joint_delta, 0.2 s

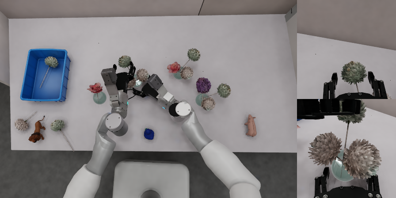R joints 41 13 -61 -56 39 3 13, 602 17 25, 64 69 -34, 73 -68 0, 72. L joints -20 9 27 -82 -37 12 33, 640 76 126, 96 -5 -26, 2 -97 25, 66. Camera 295 -15 895, 25 -1 -97, -4 -100 0

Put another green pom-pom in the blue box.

R502497498506498499502501 L486493503529503488492501
